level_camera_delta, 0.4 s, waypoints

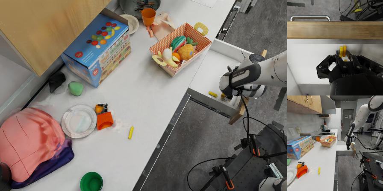R 469 1043 521, 0 100 1, -49 1 -87, 40. Camera 906, 0 89 45, 100 0 0

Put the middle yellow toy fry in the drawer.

R425358458499529500499
